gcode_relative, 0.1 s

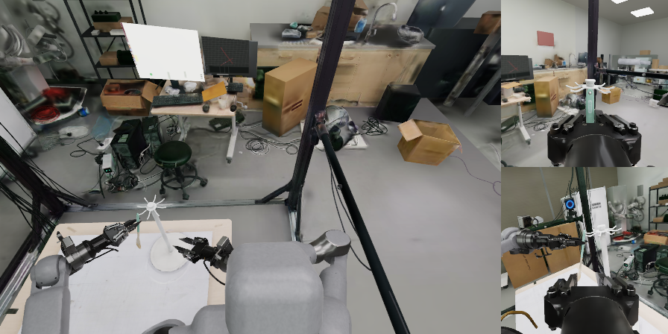R 338 248 377, 43 86 -26, 86 -48 -17, 33. L 434 418 384, 68 -72 -14, -73 -68 2, 15. Camera -96 16 1249, 68 -5 -73, -5 -100 2

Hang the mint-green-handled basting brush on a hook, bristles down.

T1 G91 G1 X0.0 Y0.0 Z0.0 A0.0 B0.0 C0.0 S34.0
T2 G91 G1 X2.1 Y-3.7 Z-0.5 A-1.1 B-1.4 C-0.3 S0.0
